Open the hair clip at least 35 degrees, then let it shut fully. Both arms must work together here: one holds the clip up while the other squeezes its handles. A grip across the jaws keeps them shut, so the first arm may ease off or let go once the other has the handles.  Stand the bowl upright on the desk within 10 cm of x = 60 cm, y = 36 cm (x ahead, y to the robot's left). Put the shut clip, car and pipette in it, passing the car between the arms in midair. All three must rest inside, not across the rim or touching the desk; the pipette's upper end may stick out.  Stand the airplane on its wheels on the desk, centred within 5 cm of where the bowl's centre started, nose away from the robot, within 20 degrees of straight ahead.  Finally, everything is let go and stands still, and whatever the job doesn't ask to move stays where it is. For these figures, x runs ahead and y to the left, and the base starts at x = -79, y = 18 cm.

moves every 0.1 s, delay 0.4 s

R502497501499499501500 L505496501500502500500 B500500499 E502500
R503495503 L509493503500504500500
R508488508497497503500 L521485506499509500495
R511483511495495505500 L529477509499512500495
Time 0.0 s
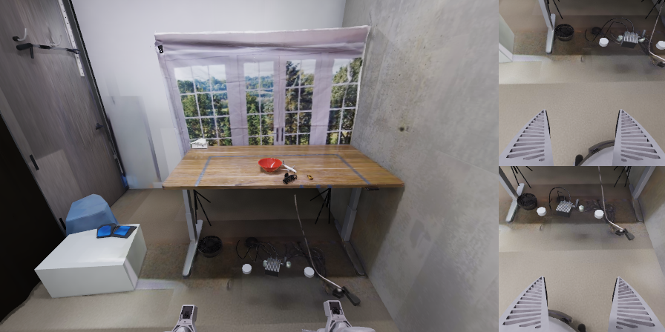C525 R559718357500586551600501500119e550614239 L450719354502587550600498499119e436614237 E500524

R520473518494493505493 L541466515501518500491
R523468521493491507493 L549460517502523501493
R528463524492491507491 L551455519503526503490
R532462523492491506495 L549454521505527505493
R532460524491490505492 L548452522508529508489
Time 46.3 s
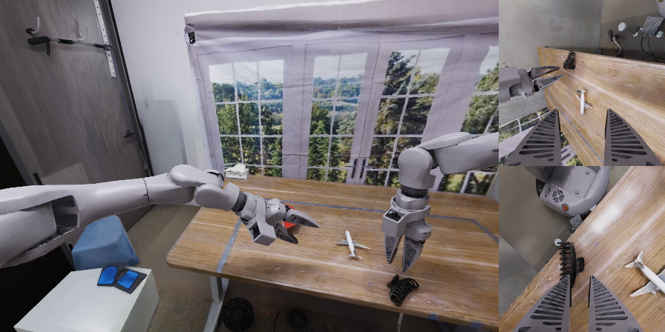C525 R617642357506599489452512587031e628525290 L549619372581557514442581512082e417544313 E500524

R499502499
hold
hold
hold
R501502500500498500482 L501501500
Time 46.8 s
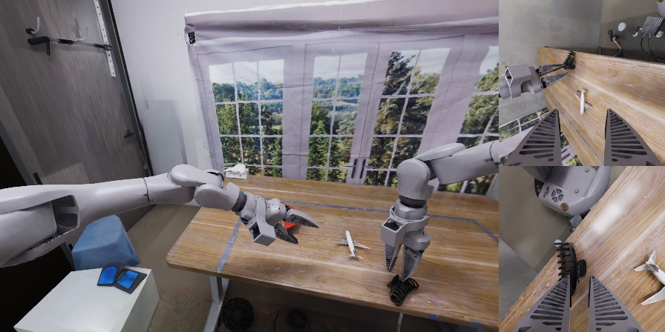C525 R618648356506599488453513587031e627526291 L549619372581557514442580512082e417544313 E500524

R502503499500497500482
R502503499500497500477 L502501501
R500502500500499500488 L503502501
L504503501
R500500500 L505505501
R500495500 L505505502
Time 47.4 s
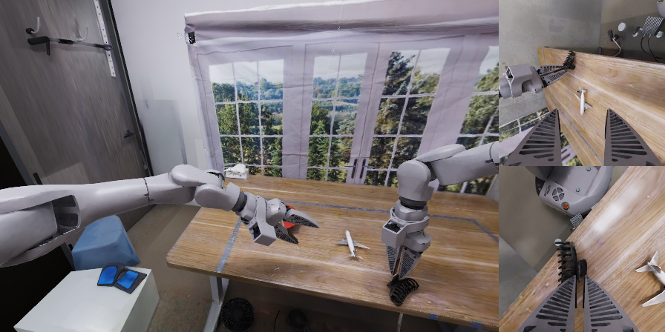C525 R619649356506599489451513586008e627526291 L549619372581557513442580512082e417544313 E500524

R500489500 L505505502
R493476503501495503497 L505505503
R486466507502491505497 L505505502
R469467518505480510497 L505505502
R453472527508470515497 L505505502
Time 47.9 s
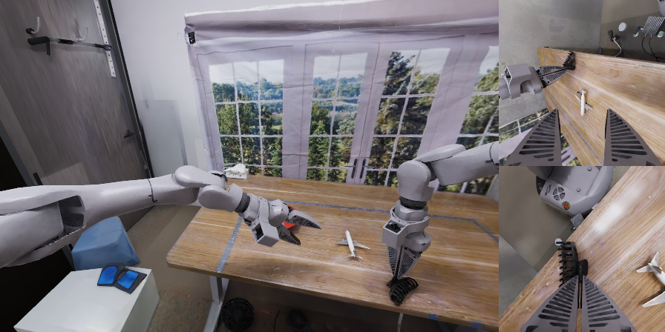C525 R619648356506599488451513586003e627526291 L551621372581557513442581512082e419544314 E500524

R448481527510465516497 L505505502
R450490522511464515497 L505505502
R449493520512464514497 L505505503
R449494519514464514497 L505505503
R453496516513470511497 L505504502
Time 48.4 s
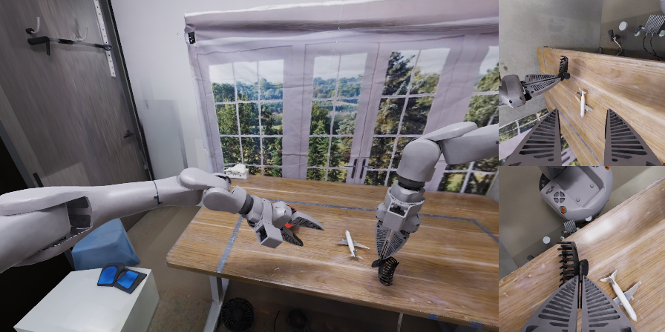C525 R605635364493600498425496566003e627524291 L554622373581557513442581512082e421545315 E500524

R457498513511475509497 L504504502
R464498510508482506497 L503503502
R471499507505488504497 L502503502
R480499505504493503497 L502503502
R487499505503496502497 L501502502
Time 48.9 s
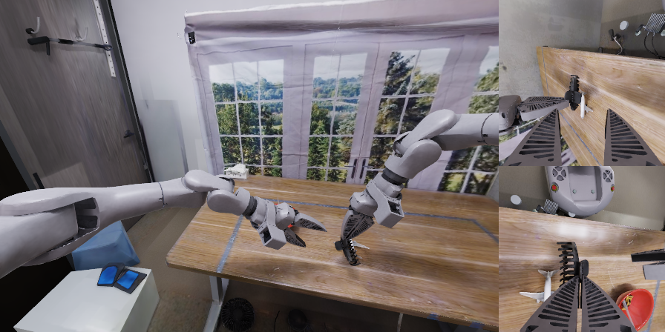C525 R580630378469594512406468508003e623530297 L556624373581557513442581512082e423546316 E500524

R495499503 L500502501
R497498502 L500502501
R498498502
R499498502
R499498502
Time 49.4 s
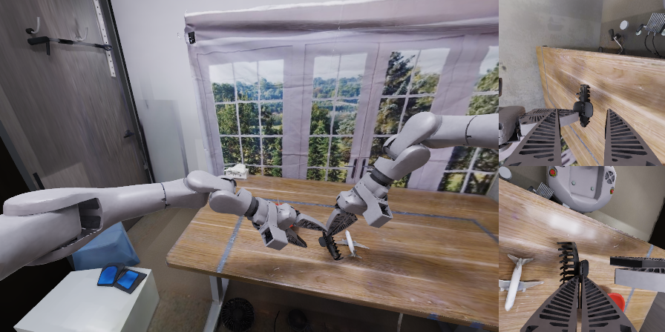C525 R570630381461591513408463489003e621532299 L557625373581557513442581512082e424547317 E500524

R499498502
hold
hold
hold
hold
L504502501
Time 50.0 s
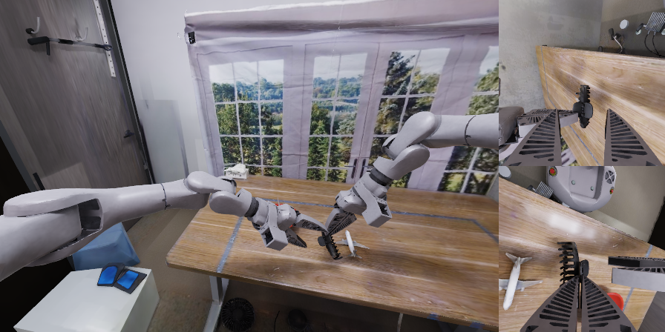C525 R569629382461591514408462489003e621532299 L557625373581557513442581512082e424547317 E500524

L507505502
L516511504501501499495
L523516505501501499495
L522516502500501499494
L519512502
L512508502
L509505501
L504502501501500500476
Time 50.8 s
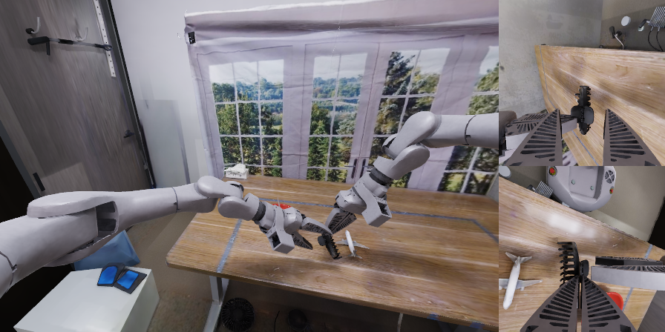C525 R569629382461591514408462489003e621532299 L564630375582556513443581513076e430550319 E500524

L501501500501500501476
L498499499499498509482
L497496499499497516494
L498493501500497520489
L499492501500497521491
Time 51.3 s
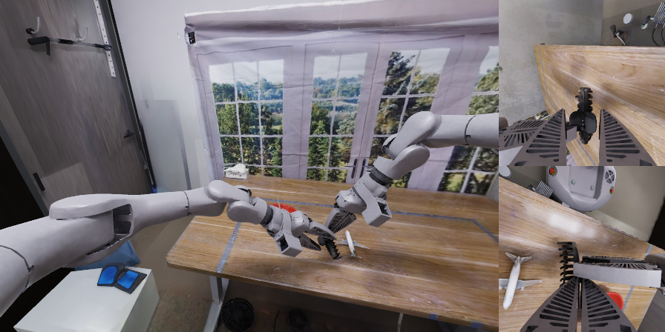C525 R569629382461591514408462489003e621532299 L568633376582555513443581514054e436551320 E500524

L500493501500497519485
L501494501501498515488
L501496502501499508493e516493502
L501497502500499503494
L500498501500499500495
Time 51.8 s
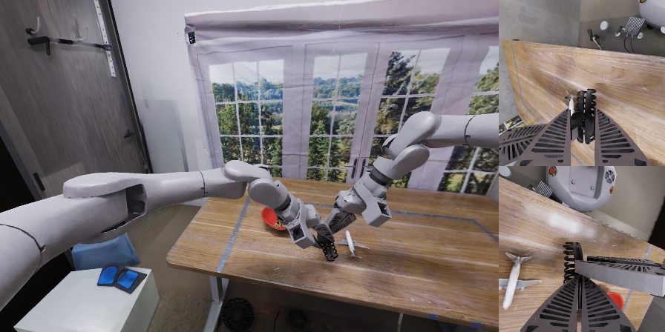C525 R569629382461591514408462489003e621532299 L567632375562577516422562508038e442543323 E500524

L500499501500500500495
L500499501500500500505
hold
hold
hold
